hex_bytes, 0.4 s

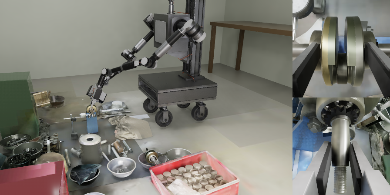R -457 805 1999, -29 59 -75, -76 -62 -20, 15. L -437 767 1930, -40 91 -11, -26 0 97, 40. Base. Camera 1007, 0 34 94, 100 0 0

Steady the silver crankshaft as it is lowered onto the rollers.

7FB82B7FB7FE7FE7F882C87E85B7B27E08557F543E800800800
